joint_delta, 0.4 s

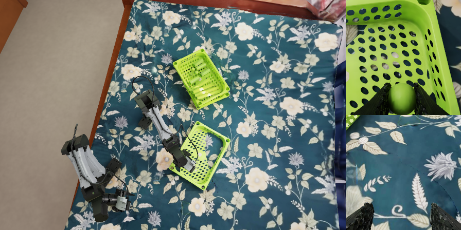R joints -32 45 32 -43 -40 -45, 229 -244 153, 70 32 -64, 42 -91 1, 55. L joints -25 92 56 -15 -11 -14, 390 84 113, 63 -9 -77, -13 -99 1, 24. Camera 334 4 1265, -16 24 -96, 84 55 0

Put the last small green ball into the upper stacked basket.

R500500500500500500501 L574359441397498483496
